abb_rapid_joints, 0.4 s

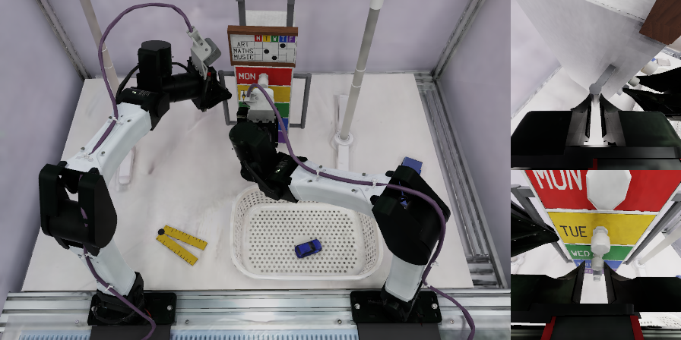R joints 55 102 71 17 57 11, 389 1 231, 99 -6 -14, -6 -100 2, 36. L joints -14 99 85 -10 42 16, 450 83 263, 49 -81 -32, -85 -53 3, 12. Camera -175 0 944, 51 2 -86, 0 -100 -2
T_ROB_R: MoveAbsJ [54.9,102.2,70.7,17.2,57.1,11.2], vmax, fine, tool0;
T_ROB_R: g_MoveTo 36.0;
T_ROB_L: MoveAbsJ [-14.3,99.3,85.0,-10.4,41.9,15.5], vmax, fine, tool0;
T_ROB_L: g_MoveTo 12.5;

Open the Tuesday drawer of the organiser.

T_ROB_R: MoveAbsJ [57.3,97.3,73.7,7.3,59.6,13.8], vmax, fine, tool0;
T_ROB_R: g_MoveTo 36.4;
T_ROB_L: MoveAbsJ [-13.9,100.8,85.1,-7.4,40.6,17.3], vmax, fine, tool0;
T_ROB_L: g_MoveTo 0.0;
